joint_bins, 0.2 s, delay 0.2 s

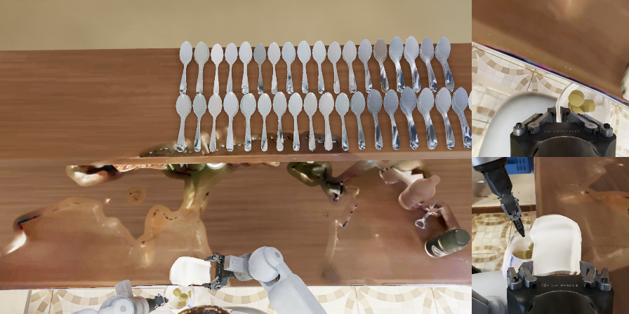R joints -78 70 -1 111 -31 -30 -62, 248 63 22, 7 67 -74, 99 -12 -1, 75. L joints 75 -18 30 -116 -112 1 -28, 173 203 -69, 19 -31 -93, 31 -88 36, 8. Camera 40 -43 1380, 43 -2 -91, -5 -100 0

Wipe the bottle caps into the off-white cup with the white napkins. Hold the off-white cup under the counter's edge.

129 130 132 128 125 129 123 85 128 128 128 128 128 128 128 0
